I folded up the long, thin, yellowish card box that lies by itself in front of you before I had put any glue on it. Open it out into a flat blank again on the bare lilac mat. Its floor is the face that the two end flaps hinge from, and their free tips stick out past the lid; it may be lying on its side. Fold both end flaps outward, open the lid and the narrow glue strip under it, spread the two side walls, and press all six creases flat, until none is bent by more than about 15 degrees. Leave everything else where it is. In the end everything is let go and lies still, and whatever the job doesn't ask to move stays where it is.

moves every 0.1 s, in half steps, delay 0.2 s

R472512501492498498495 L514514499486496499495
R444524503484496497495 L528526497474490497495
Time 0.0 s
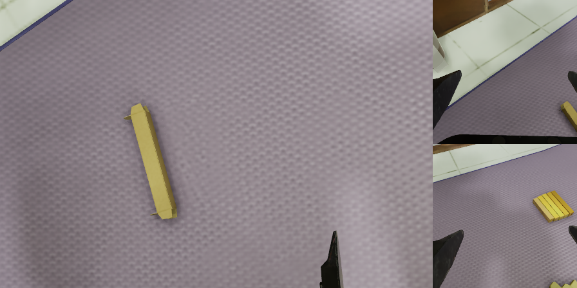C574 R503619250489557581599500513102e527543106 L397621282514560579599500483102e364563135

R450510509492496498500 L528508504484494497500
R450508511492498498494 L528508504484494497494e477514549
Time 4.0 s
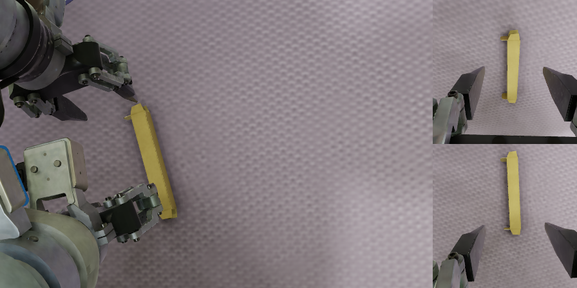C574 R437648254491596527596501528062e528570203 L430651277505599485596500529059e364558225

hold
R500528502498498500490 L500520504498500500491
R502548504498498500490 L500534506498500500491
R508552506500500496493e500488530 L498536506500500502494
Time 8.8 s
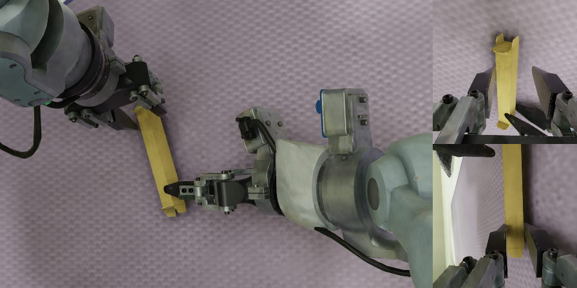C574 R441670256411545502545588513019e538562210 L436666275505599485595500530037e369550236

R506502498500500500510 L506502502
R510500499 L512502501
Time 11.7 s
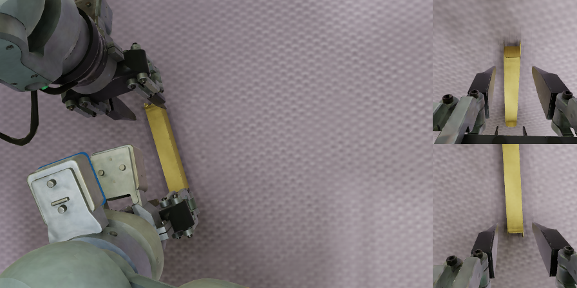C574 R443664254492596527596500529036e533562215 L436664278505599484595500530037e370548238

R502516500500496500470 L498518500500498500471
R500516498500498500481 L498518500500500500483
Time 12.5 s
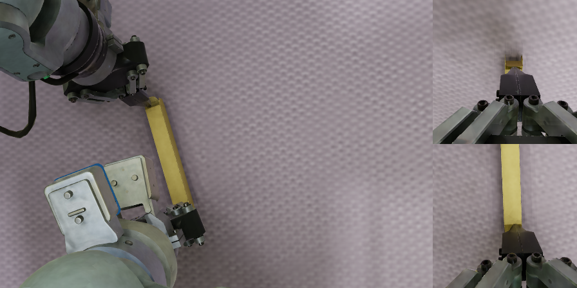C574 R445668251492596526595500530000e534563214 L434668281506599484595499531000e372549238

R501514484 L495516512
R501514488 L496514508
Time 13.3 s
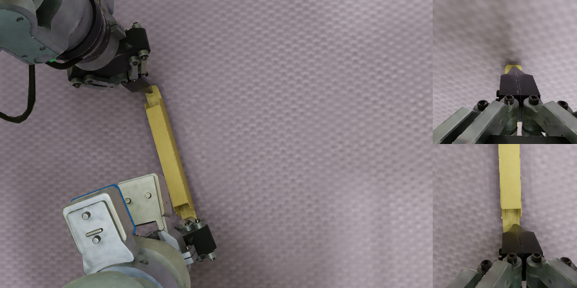C574 R446673248492596526595500530000e534564212 L433672285506599485595499532000e377549240

R494498504
R496498502
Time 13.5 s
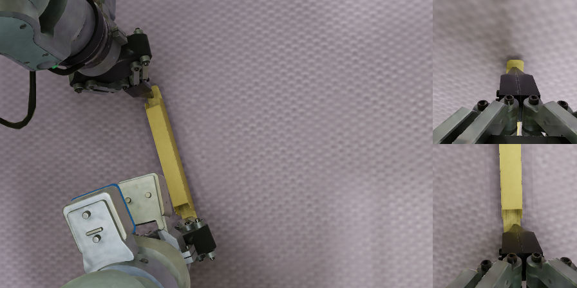C574 R446673248492596526595500530000e533564212 L433673284506599485595499532000e377548240

R496498502
R496498502
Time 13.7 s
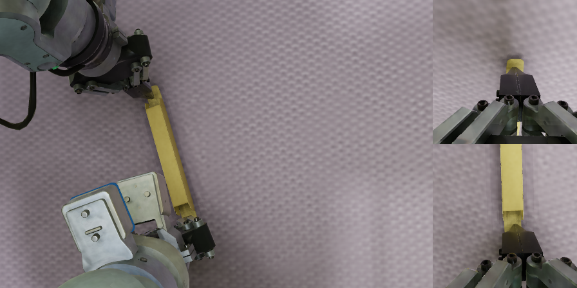C574 R445673248492596526595500530000e533564212 L433673284506599485595499532000e377548240

R496498502
R496498502
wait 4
R496500508 L504500492
R495500514 L505500488500502500500
R497500512 L503502488
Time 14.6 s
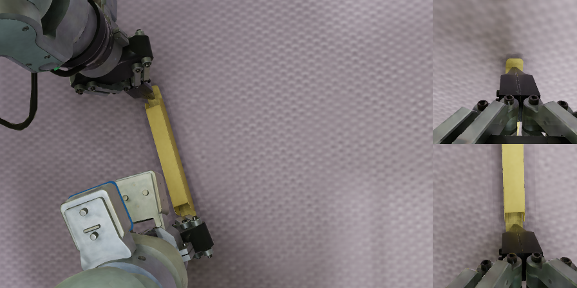C574 R445673248491596526595500530000e533564212 L434673284506599485595500532000e377548240

R500504506 L499506490
R500510502 L498510494
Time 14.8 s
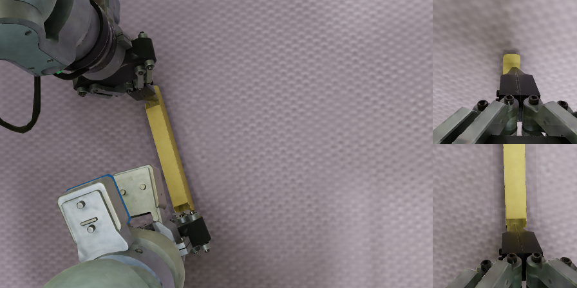C574 R444673250491596526595500530000e532564213 L435672283506599485595499531000e376549240

R500508502502502500514 L498508494500500502514
R502506500500502500508 L498506496500500502508
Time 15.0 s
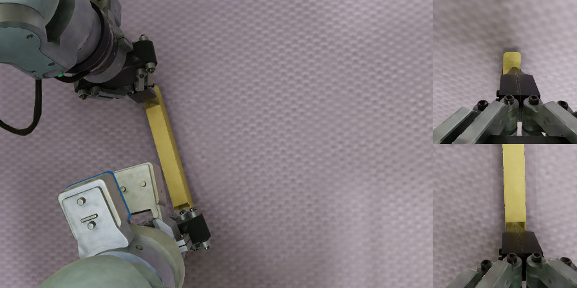C574 R444673250491596526595501530000e532564213 L435673282506599485595499531000e376549240

R506506496500500498515 L498504496500500500514
R508506494500500498512 L496504496500500500510
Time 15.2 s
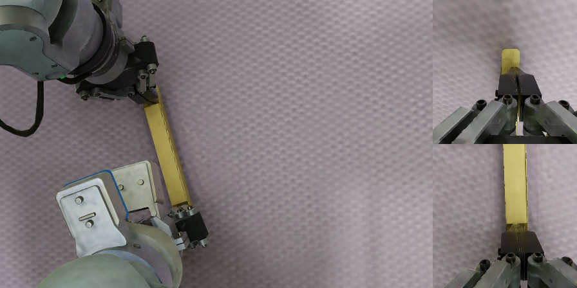C574 R443673251491596527595501530004e531564213 L435673282505599485595500531004e377549240

R510506493500500498518 L496504496498500500517
R510506491498500498514 L496504496498500500514
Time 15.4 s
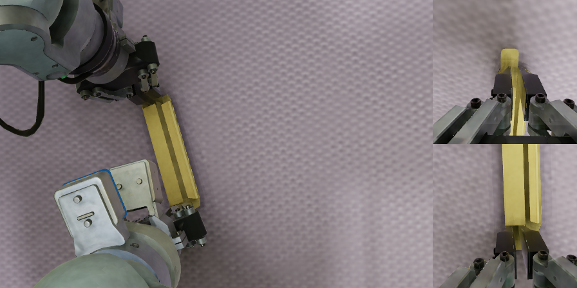C574 R443673251491596527595501530010e531564213 L435673282505599485595500531009e377549240

R510506491498500498516 L496504494500500500516
R510508491498500498511 L494504494500500502510
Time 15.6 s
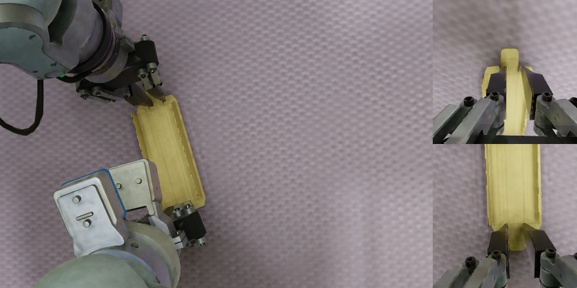C574 R443673251491596528595501530020e531564213 L435673283506599485595499531019e377549240

R512502493500500498507 L492500494500500502506
R514494495 L492492494
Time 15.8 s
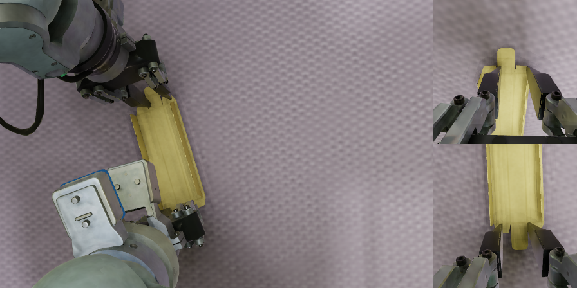C574 R443673251490596527595501530029e531564213 L436673283506599485595499531028e377549240

R510494495 L496494496
R498496496 L504494500
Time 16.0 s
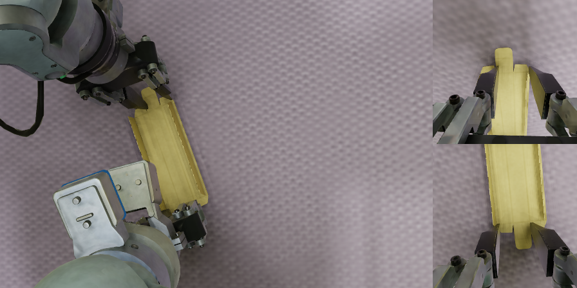C574 R444673251491596527595501530033e532564213 L434672282505599485595500531031e376549240

R496498498 L508496502
R496498498 L506496502
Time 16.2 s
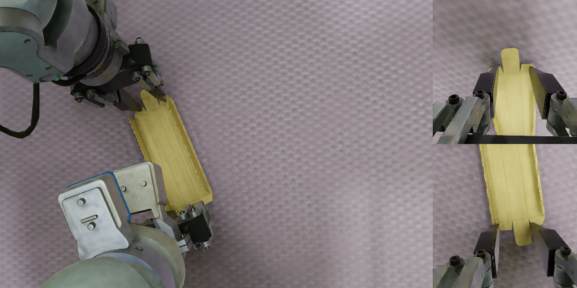C574 R445672251491596527596500530033e532564213 L434672282504599485595500531031e375549239

L506496502
L506496502
